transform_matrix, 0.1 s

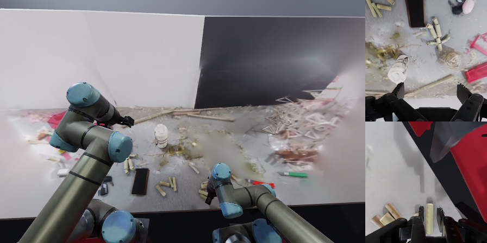R 192 -112 49, 0 0 -100, -88 47 0, 24. L 370 352 417, 46 1 -89, 1 100 2, 88. Camera -123 58 962, 70 1 -71, 4 -100 3
right matrix: -0.468 -0.884 0.003 0.192 -0.884 0.468 0.001 -0.112 -0.002 -0.002 -1.000 0.049; gripper: 0.024
left matrix: -0.890 0.010 0.457 0.370 0.017 1.000 0.012 0.352 -0.457 0.018 -0.890 0.417; gripper: 0.088

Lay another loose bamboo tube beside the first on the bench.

right matrix: -0.468 -0.884 0.000 0.192 -0.884 0.468 -0.001 -0.112 0.001 0.000 -1.000 0.028
